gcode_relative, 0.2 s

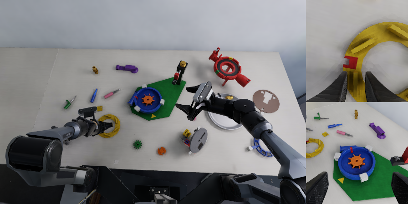R 303 -82 233, 43 75 -50, 87 -50 -1, 79. L 221 304 22, 24 7 -97, 25 -97 0, 21. Camera -17 24 871, 42 2 -91, 5 -100 0

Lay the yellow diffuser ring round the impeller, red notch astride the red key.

T1 G91 G1 X0.0 Y0.0 Z0.0 A0.0 B0.0 C0.0 S79.5
T2 G91 G1 X0.0 Y0.0 Z0.0 A0.0 B0.0 C0.0 S17.3
